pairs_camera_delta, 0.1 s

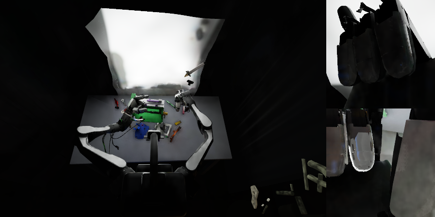R 118 4 1410, -55 73 42, -8 45 -89, 29, tips 39 102 69, 43 47 74, 26 76 4, 40 74 -8, 53 73 -26. L -114 -37 1171, 64 -45 -62, 2 -80 60, 88, tips 30 -132 73, 32 -18 78, 20 -73 12, 33 -72 -2, 47 -71 -16. Camera 1301, 2 -51 -86

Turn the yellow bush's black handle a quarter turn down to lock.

R: position x=-19 y=+17 z=-1 rotation rx=-8.4 ry=-1.8 rz=+5.5 grip=+6 thumb thumb_x=+0 thumb_y=+0 thumb_z=+0 index index_x=+0 index_y=+1 index_z=+0 | L: position x=+0 y=+0 z=+0 grip=+6 thumb thumb_x=+0 thumb_y=+1 thumb_z=+0 index index_x=+0 index_y=-1 index_z=+0
